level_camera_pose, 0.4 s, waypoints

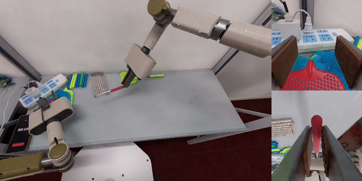R -27 425 295, -46 80 -38, 41 -19 -89, 11. L -387 477 245, -58 27 77, 79 -6 61, 46. Camera 551, 4 85 52, 100 -5 0
R493606324454580462541481411011 L403619311442527577579494561046

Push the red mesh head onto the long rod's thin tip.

R493606324454580462541481411000 L400624311464549579580473553024
